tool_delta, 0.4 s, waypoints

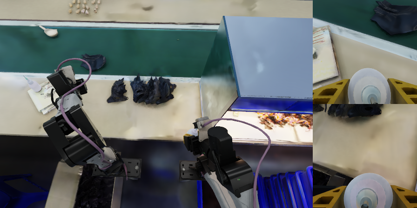R 146 676 196, -33 68 65, 94 16 32, 44. L -385 702 451, -27 63 73, 94 0 35, 40. Camera 810, 0 90 44, 100 0 0

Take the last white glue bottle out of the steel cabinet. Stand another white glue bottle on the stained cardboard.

R533500615498505483497 L556395588530499475498
